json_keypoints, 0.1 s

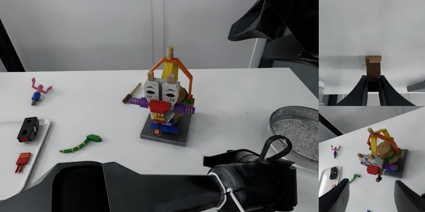R 259 -143 357, 73 38 -56, 6 -86 -50, 50. L 314 -199 28, 69 -9 -71, 13 99 0, 13. Camera -2 -21 470, 76 1 -65, 0 -100 -1
{"right": {"points": [170.6, -189.0, 424.2, 256.3, -113.0, 374.1, 260.7, -173.3, 339.0]}, "left": {"points": [231.2, -187.5, 114.2, 316.5, -182.6, 28.5, 312.2, -214.9, 28.5]}}

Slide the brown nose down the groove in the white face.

{"right": {"points": [170.8, -189.1, 424.3, 256.5, -113.1, 374.2, 260.9, -173.3, 339.1]}, "left": {"points": [228.2, -182.5, 134.0, 311.9, -184.3, 47.4, 310.0, -204.2, 48.3]}}
